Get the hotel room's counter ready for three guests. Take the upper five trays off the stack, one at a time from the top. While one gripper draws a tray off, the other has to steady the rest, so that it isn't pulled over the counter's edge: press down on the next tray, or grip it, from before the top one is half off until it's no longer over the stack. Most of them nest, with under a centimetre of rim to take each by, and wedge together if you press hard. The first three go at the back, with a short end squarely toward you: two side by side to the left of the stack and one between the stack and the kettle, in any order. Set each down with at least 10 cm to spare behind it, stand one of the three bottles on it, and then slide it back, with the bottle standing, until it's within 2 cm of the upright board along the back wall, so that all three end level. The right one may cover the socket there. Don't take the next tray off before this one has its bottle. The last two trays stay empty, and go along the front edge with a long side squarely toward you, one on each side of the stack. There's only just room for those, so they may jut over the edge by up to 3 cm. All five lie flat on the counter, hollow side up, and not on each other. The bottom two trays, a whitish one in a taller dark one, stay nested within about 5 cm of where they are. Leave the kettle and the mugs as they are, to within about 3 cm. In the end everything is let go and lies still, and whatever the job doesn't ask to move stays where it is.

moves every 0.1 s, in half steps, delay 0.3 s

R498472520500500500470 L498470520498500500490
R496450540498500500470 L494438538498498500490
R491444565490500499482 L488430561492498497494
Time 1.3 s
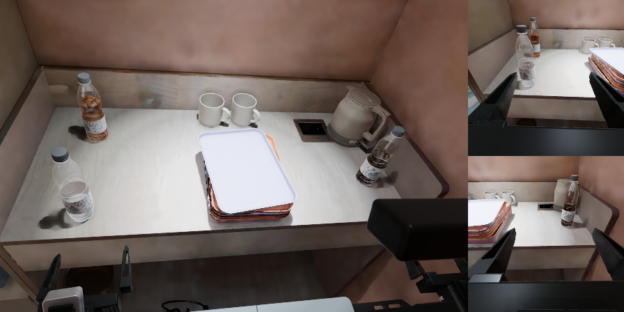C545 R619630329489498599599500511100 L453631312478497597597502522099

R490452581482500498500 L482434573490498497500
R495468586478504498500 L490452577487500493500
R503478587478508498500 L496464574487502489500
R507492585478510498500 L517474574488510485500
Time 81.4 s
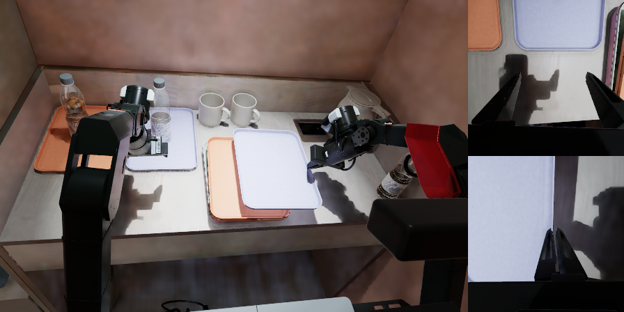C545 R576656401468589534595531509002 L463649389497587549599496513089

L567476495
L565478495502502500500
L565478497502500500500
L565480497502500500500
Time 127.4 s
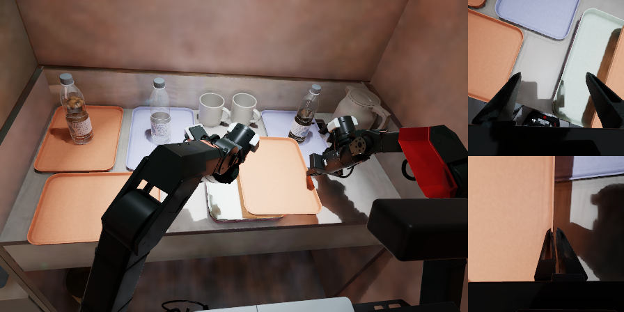C545 R577664401467589533595531510002 L497644378475577559590496543089

L533478532496518496500
L526482523496514496500
L524486521496514496500
L520486518496512496500
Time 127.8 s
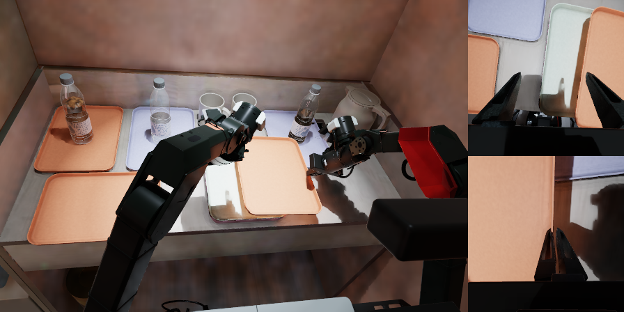C545 R577664401467589533595531510002 L505640385488580559597495525089

L516488516498508498500
L513490513498506498500
L513492511498506498500
L511492511498506498500
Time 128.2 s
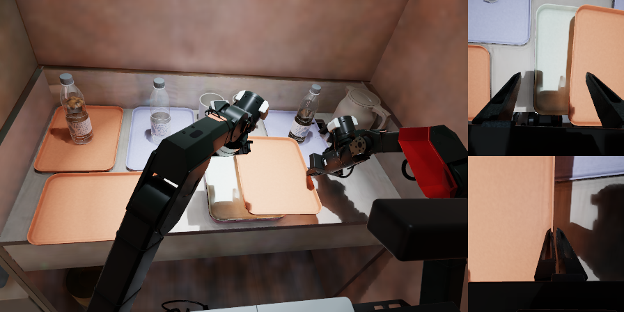C545 R577664401467589533595531510002 L509637388494582557598495517089

L511492511498508498500
L511492509500506498500
L505496507
L504498502
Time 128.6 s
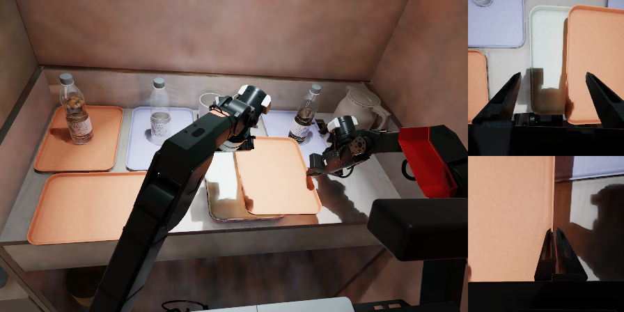C545 R577664401467589533595531510002 L512636390498583556599494512089

hold
hold
L492524501496500498460
L482550500494500497460
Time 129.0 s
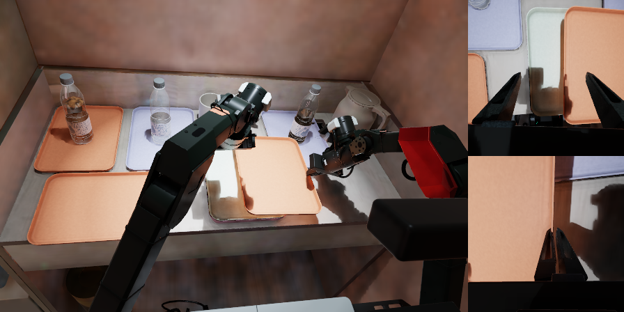C545 R577664401467589533595531510002 L512636391498583556599494512089

L470568499492498499460
L468572499492498501462
L470570499492498501474
L470568499492496499489
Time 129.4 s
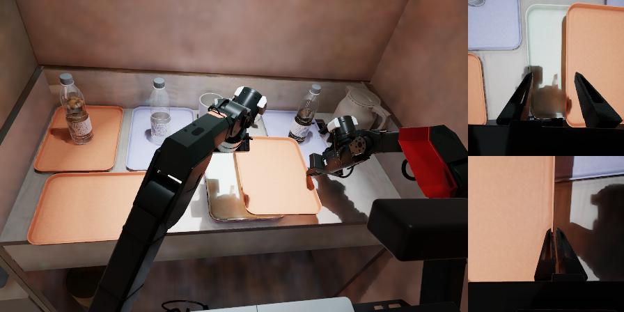C545 R577664401467589533595531510002 L510644391499584554599493512044

L470570499492496499500
L472568499494498499500
L480548498
L486538503
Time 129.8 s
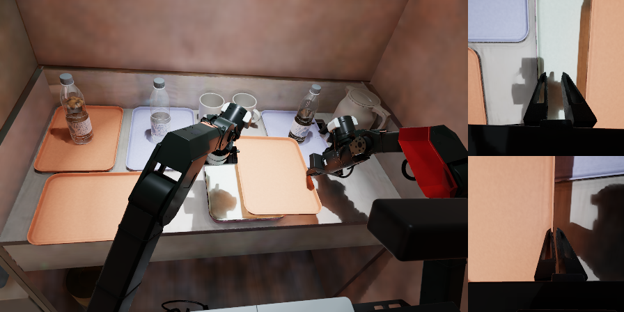C545 R577664401467589533595531510002 L505656391499586550599494514018

L491534507498500500500
L491534509
L491532505496498500500
L493524505
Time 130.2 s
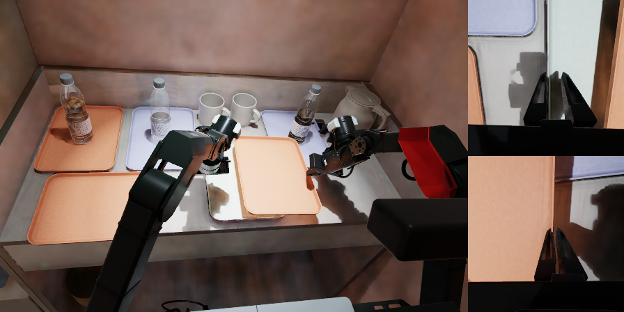C545 R577664401467589533595531510002 L502664392498587549599494514018

L499516510
L499514510
L499514510
L499512510
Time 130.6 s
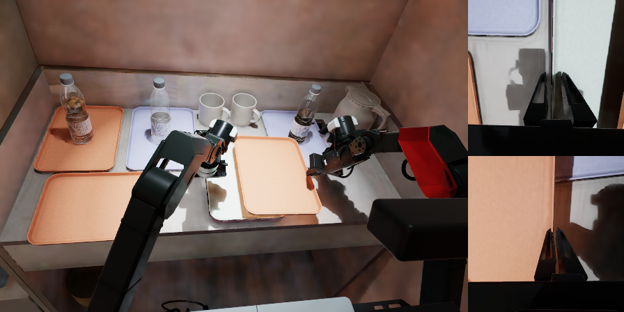C545 R577664401467589533595531510002 L500670393497589546599495515018

L499510506
L501506506
L501504506
L500504504500500500482
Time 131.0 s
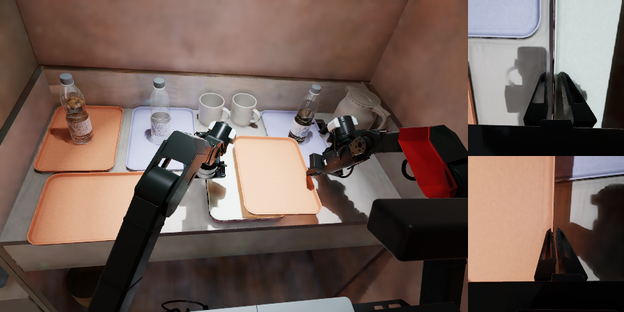C545 R577664401467589533595531510002 L500673394497589546599495515018

L500500502500500500482
L500498502502500498494
L500498504
L500498504
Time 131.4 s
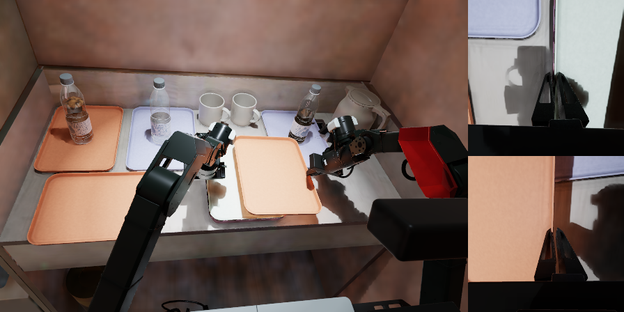C545 R577664401467589533595531510002 L500673394498589546599495515002

hold
hold
hold
hold
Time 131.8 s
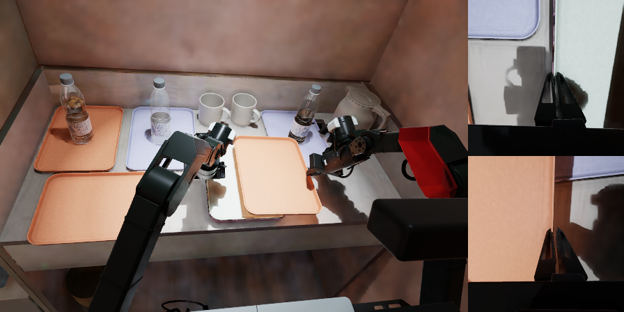C545 R577664401467589533595531510002 L500673395498588547599494515002

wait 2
R515500488500510500499
R533500477500520500499
R550496463500530500499
R561494456500536500499
R563490452502540498499
